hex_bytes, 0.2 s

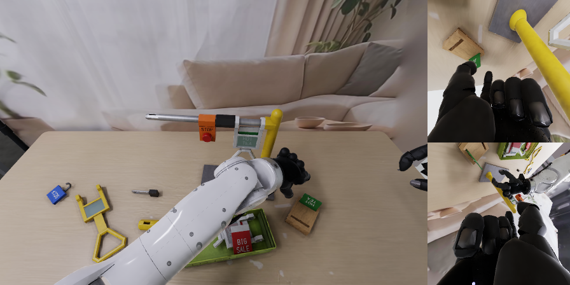R 373 314 218, -96 26 -1, 1 1 -100, 20, tips -8 -136 199, 10 -161 200, -4 -123 119, -5 -129 104, 21 -117 96. L 223 495 300, 40 90 -19, 60 -10 80, 28, tips -17 138 204, 4 169 193, -4 127 108, 4 136 94, 15 128 80. Camera 622, -1 72 70, 100 1 0

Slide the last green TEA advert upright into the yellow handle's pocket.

800800800800800800BF380080080080080080080080080080080080080080080068C90C8C2828864820B81800800800800800800800800800800800800800800800
